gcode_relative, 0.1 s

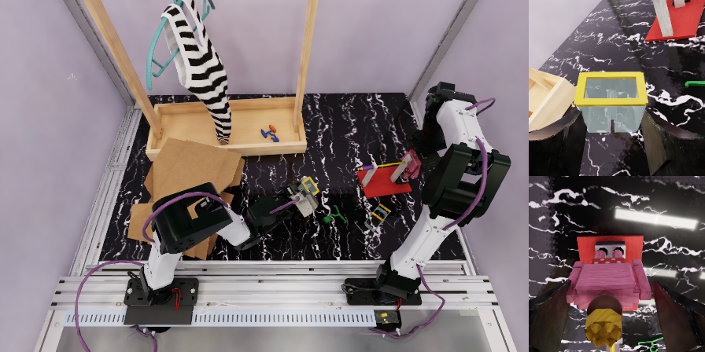R 372 -456 122, 3 -36 -93, -99 -16 3, 81. L 284 -106 97, 62 -79 -2, -70 -54 -46, 54. Camera -118 7 853, 51 2 -86, 0 -100 -2

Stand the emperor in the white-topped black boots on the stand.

T1 G91 G1 X0.1 Y-0.2 Z-1.5 A0.0 B0.0 C0.0 S65.0
T2 G91 G1 X0.0 Y0.0 Z0.0 A0.0 B0.0 C0.0 S13.9
